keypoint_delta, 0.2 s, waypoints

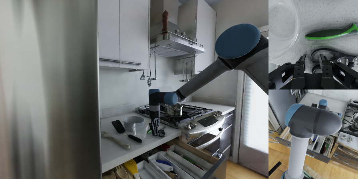R 147 351 736, 3 100 -2, 57 0 82, 30. Camera 379, 0 7 100, 100 0 0

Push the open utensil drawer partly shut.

R500478497502500504497500497
